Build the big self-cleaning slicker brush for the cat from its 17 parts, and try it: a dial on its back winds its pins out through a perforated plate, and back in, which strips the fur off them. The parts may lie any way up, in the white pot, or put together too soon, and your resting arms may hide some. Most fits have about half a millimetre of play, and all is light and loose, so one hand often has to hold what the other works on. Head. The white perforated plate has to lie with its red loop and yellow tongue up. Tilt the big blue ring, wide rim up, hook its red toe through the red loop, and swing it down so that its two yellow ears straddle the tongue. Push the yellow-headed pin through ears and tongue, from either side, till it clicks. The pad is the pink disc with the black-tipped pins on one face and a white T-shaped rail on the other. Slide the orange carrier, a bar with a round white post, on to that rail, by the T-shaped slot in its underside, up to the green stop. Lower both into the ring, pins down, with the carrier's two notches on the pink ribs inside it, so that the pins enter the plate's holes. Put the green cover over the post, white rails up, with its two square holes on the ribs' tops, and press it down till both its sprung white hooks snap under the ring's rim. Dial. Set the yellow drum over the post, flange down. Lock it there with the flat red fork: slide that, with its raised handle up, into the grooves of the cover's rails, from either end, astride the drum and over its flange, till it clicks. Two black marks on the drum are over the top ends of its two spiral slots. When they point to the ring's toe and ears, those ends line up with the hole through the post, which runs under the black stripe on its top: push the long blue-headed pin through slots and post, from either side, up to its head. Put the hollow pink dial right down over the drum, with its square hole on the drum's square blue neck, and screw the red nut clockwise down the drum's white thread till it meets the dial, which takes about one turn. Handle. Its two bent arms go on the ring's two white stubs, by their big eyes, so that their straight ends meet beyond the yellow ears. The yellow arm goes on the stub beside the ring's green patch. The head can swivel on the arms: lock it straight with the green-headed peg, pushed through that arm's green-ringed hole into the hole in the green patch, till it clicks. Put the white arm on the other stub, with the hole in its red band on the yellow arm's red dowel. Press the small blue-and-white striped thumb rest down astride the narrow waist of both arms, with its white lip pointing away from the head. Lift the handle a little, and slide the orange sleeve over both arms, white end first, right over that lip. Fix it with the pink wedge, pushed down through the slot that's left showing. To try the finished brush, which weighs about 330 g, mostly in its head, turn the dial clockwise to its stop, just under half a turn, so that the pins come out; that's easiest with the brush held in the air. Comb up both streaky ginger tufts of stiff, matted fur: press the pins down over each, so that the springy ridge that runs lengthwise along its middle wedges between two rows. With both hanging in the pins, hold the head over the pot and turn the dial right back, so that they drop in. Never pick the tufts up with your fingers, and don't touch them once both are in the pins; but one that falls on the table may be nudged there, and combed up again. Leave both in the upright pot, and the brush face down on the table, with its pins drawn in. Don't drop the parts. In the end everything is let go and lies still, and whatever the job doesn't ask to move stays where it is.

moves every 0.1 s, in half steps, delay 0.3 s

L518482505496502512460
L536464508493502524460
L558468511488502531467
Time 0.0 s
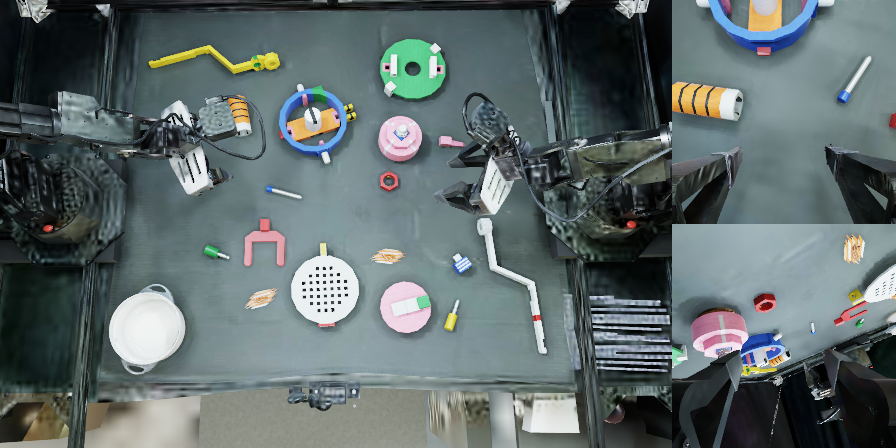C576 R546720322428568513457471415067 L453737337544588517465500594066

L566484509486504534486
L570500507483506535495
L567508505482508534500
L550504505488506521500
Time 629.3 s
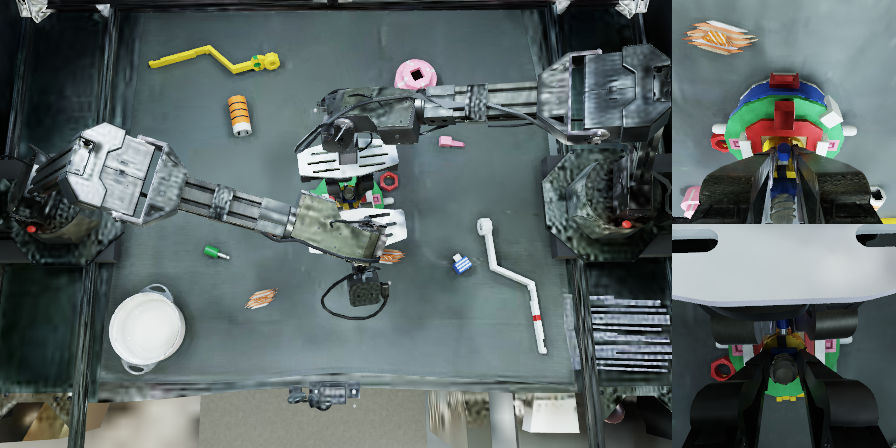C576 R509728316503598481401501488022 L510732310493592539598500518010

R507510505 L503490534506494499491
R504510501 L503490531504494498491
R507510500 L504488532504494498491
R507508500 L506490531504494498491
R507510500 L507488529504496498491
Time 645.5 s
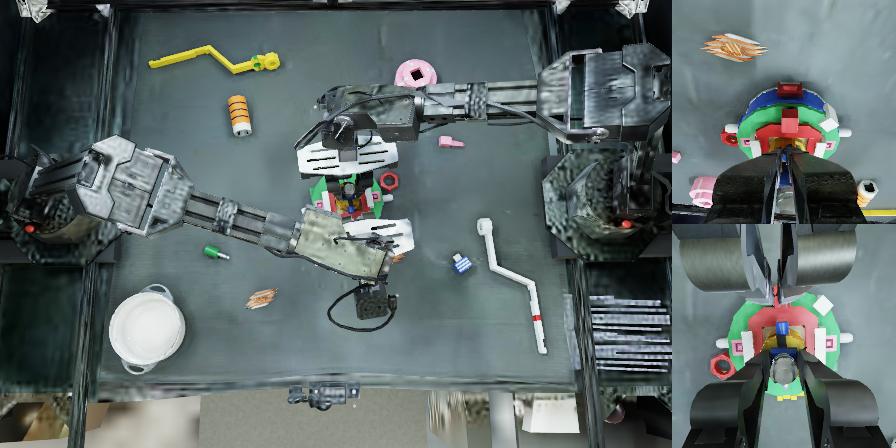C576 R509728318503598481401500488022 L512728305493591542598498520000

L499512473
L501512474
L500512471
L499512473
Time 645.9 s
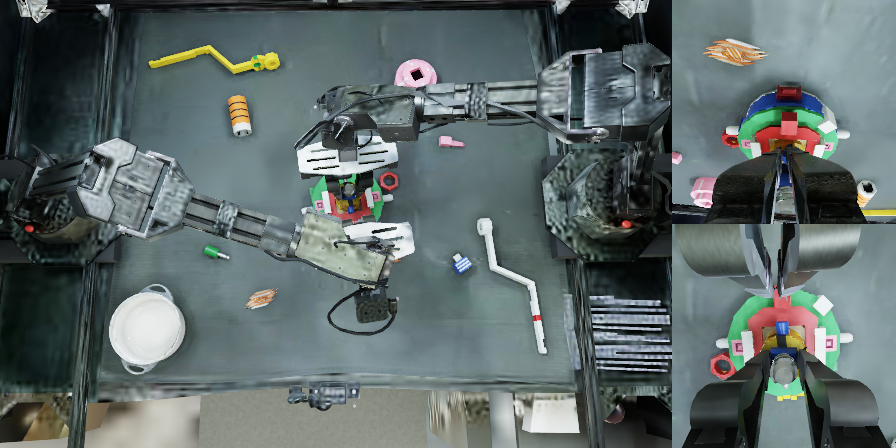C576 R509728318503598481401500488022 L512727304493591542598498520000

L499514473
L501512474
L499514473
L500512471
L499512473
L499512473
L499512473
L499512473
L501512474
L499512473
L499512473
L499512473
L499510473
L499512473
L502508477
L500508483
L500508483
L500508483
L500506483
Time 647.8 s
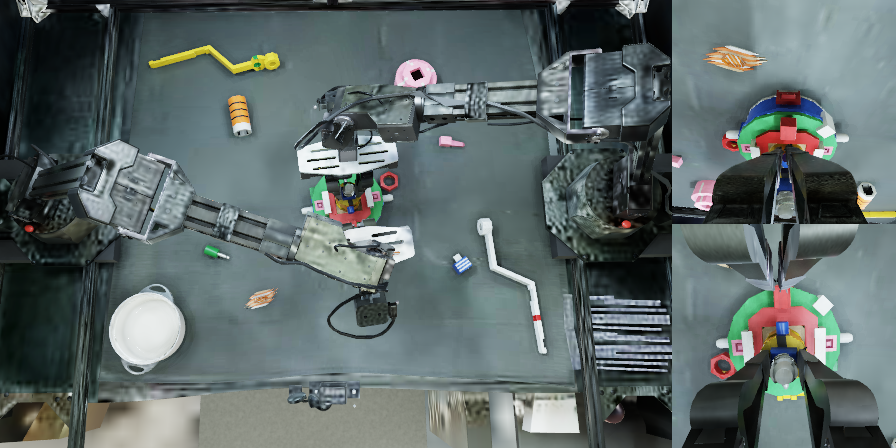C576 R509728318503598481401500488022 L512728303493591541598499519000

L498508482
L498508482
L500506483
L500506483
L499506484
L500508483
L499510484
L500506483
L498506482
L500508483
L500506483
L498508482
L500508483
L500508483
L500508486
L500506483
L500506483
L500508483
L500506486
L501506488
L501504488
L500504490
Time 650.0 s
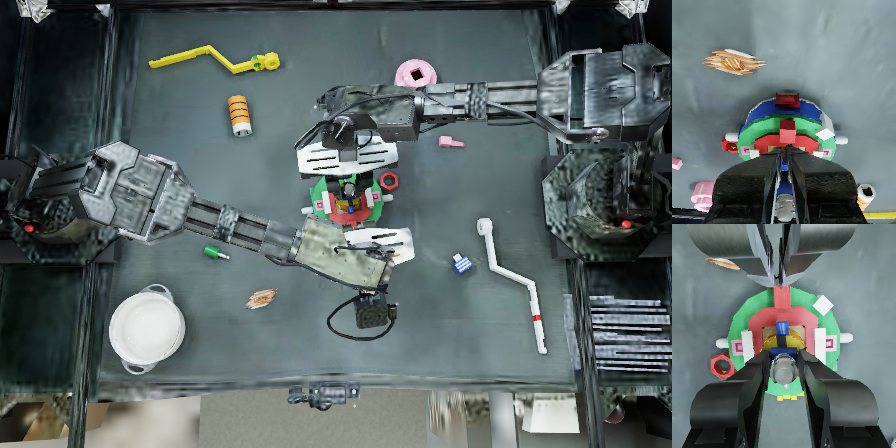C576 R509728318503598481401500488022 L512728302493591541598499519000

L501500496
hold
hold
hold
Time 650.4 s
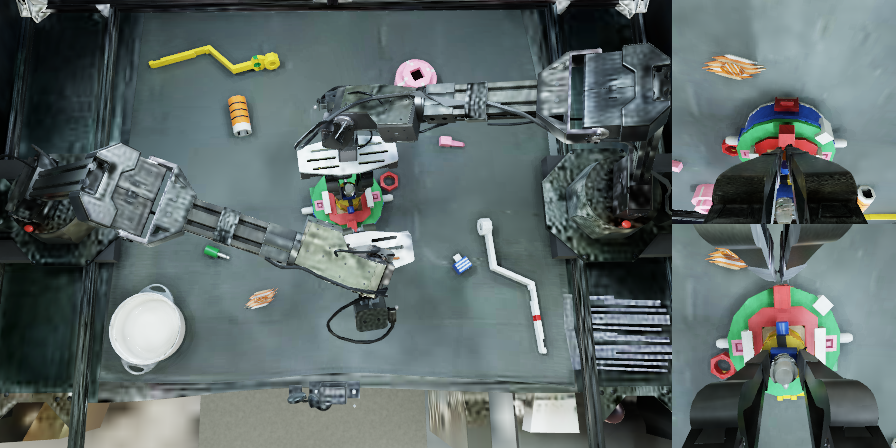C576 R509728318503598481401500488022 L512729301493591541598499519000

R498500499500500500514
R498500499500500500514
R498500499500500500512
hold
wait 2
